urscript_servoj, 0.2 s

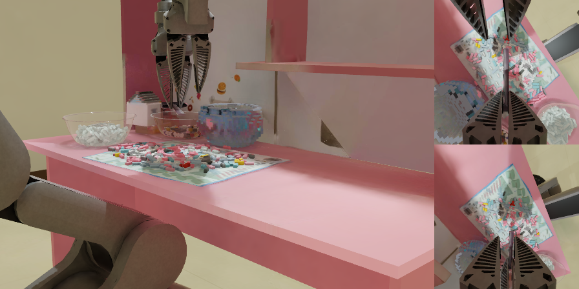R joints 40 -40 -124 -113 -68 59 3, 450 -91 167, 11 17 -98, -87 48 -2, 35. L joints -29 18 131 -86 -46 15 -58, 504 28 116, -7 -12 -99, -86 51 0, 13. Camera -276 -986 258, 66 73 -19, 74 -67 0
servoj([0.6935, -0.7004, -2.1719, -1.9786, -1.1922, 1.0311, 0.0458]) # right
rq_move(181) # right
servoj([-0.5133, 0.3111, 2.2879, -1.5004, -0.8058, 0.2608, -1.0044]) # left
rq_move(228) # left

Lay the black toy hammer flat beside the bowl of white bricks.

servoj([0.7205, -0.7422, -2.1722, -1.9921, -1.2337, 1.0573, -0.0010]) # right
rq_move(179) # right
servoj([-0.5537, 0.3960, 2.3324, -1.5618, -0.7253, 0.1374, -1.0164]) # left
rq_move(255) # left
